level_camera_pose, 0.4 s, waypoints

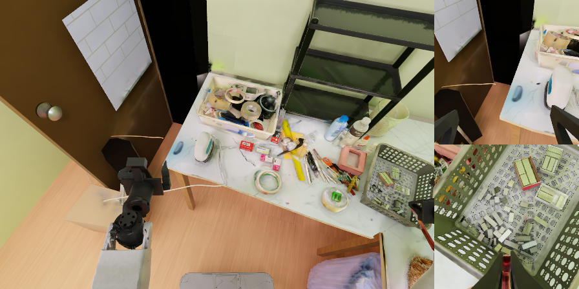R 665 713 209, 1 85 53, 100 0 -1, 8. L -200 587 292, -3 33 94, 100 3 2, 89. Base. Camera 835, 1 85 53, 100 -1 0
R666678302501585553600500499008 L450647323497533594600503502089 B500500500

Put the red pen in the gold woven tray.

R676678294504585553600500493000
